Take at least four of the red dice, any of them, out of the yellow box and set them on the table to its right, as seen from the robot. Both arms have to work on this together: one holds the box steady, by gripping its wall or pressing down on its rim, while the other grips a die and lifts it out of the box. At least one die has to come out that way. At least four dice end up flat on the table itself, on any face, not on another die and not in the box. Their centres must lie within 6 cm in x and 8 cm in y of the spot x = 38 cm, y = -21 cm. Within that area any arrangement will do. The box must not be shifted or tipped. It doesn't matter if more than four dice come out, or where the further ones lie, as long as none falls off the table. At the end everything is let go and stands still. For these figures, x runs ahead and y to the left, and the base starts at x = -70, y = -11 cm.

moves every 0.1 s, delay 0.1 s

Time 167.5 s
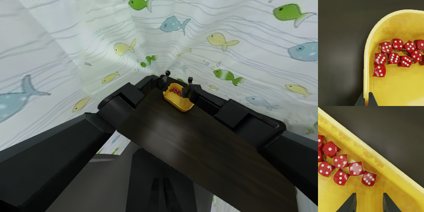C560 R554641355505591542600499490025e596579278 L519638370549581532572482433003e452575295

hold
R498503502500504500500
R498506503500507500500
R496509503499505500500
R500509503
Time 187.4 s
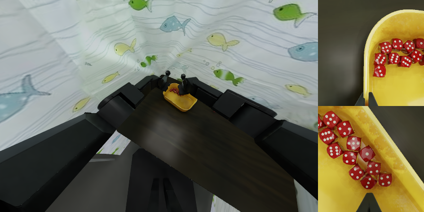C560 R547639358496596528599499516000e594573286 L519638370549581532572482433003e452575295

R499496503500501500505
R500496504501501500505
R498497503501500500505
R500499501500500500505
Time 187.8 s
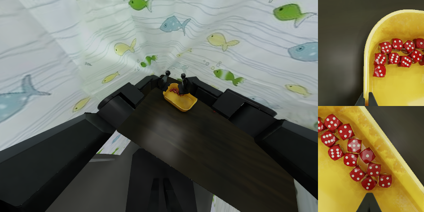C560 R546639359496596528599499516000e593573286 L519638370549581532572482433003e452575295

R500499500500500500505
R500499501500500500505
R499502503
R498505506501501500500
R498510505
R499513503
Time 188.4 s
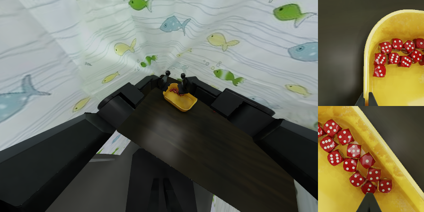C560 R546640361496596529599499515000e592573287 L519638370549581532572482433003e452575295

R502512502
R503511501
R501509501
R499507500
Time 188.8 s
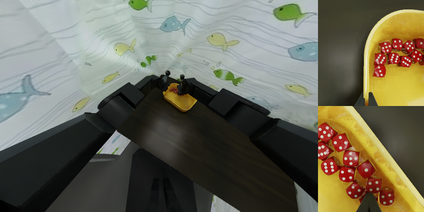C560 R546644362497596529599499515000e590574288 L519638370549581532572482433003e452575295

R499505497
R501505494
R499504489
R497502485
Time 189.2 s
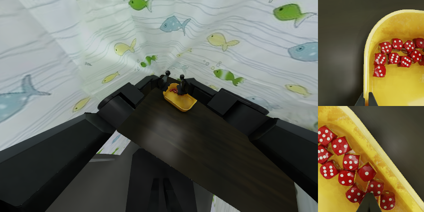C560 R546644363497595530599499514000e589574288 L519638370549581532572482433003e452575295

R495501485
R496504482
R503500487
R506493492
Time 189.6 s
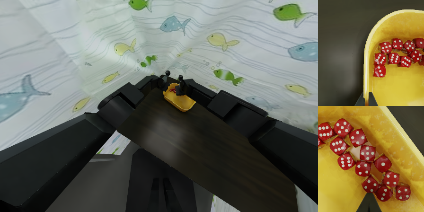C560 R542643360495595530599501515000e590575287 L519638370549581532572482433003e452575295

R510491493503491500532
R513492492505484501532
R520493488506481500519
R519496483507478501500
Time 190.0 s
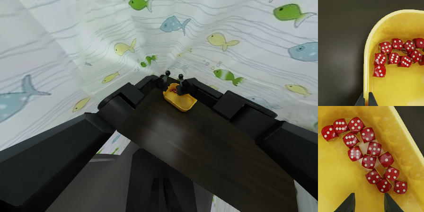C560 R543638359488593534595501530029e595573284 L519638370549581532572482433003e452575295

R514498481505482501500
R513501482502487500500
R502506488501492500500
R497511492
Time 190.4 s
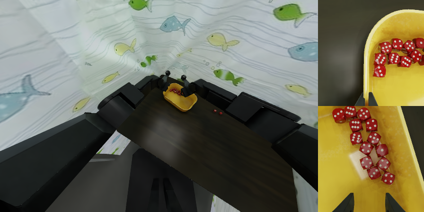C560 R547636356479590538586499550030e605570281 L519638370549581532572482433003e452575295

R495512493
R496512493
R496511493
R499509493
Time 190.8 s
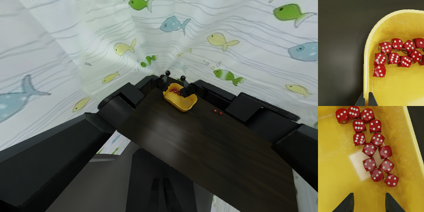C560 R546637356478590538586499551030e605570281 L519638370549581532572482433003e452575295

R501509493
R501508493
R501508493
R500508492
R500507493
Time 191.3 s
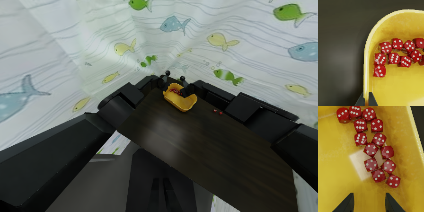C560 R546638356478590538586499551030e604570281 L519638370549581532572482433003e452575295

R500504496
hold
hold
hold
